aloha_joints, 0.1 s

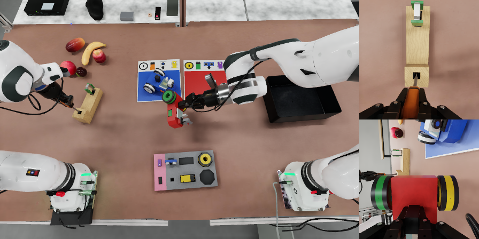R joints 21 18 28 -134 120 140 -66, 311 18 165, -2 90 -43, 1 -43 -90, 19. L joints -7 -31 11 -166 7 134 10, 316 546 173, -4 -1 -100, -21 -98 1, 21. Camera -56 18 936, 36 1 -93, 0 -100 -2
[-0.116, -0.537, 0.191, -2.902, 0.130, 2.335, 0.179, 0.23, 0.372, 0.306, 0.483, -2.333, 2.096, 2.443, -1.157, 0.22]

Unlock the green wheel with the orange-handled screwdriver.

[-0.116, -0.523, 0.193, -2.912, 0.131, 2.358, 0.178, 0.00, 0.372, 0.306, 0.483, -2.333, 2.096, 2.443, -1.157, 0.00]
